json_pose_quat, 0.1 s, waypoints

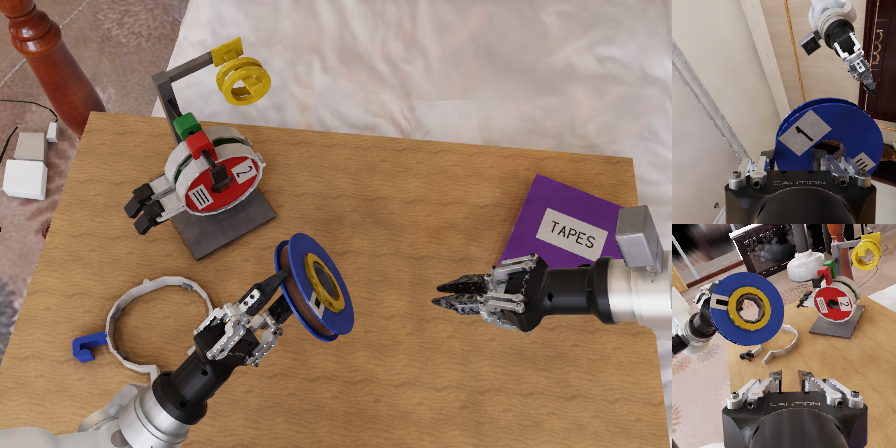R 463 -117 361, 5 85 -53, 92 -24 -30, 21. L 424 53 423, 66 -58 47, 22 -44 -87, 43. Camera 154 -41 1076, 47 8 -88, 16 -99 0
{"right": {"position": [0.463, -0.117, 0.361], "rotation": [0.389, -0.734, -0.476, -0.288], "gripper": 0.021}, "left": {"position": [0.424, 0.053, 0.423], "rotation": [0.280, -0.255, 0.448, -0.810], "gripper": 0.043}}

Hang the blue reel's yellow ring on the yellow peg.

{"right": {"position": [0.448, -0.077, 0.386], "rotation": [0.484, -0.705, -0.451, -0.256], "gripper": 0.024}, "left": {"rotation": [0.281, -0.253, 0.447, -0.811], "gripper": 0.000}}
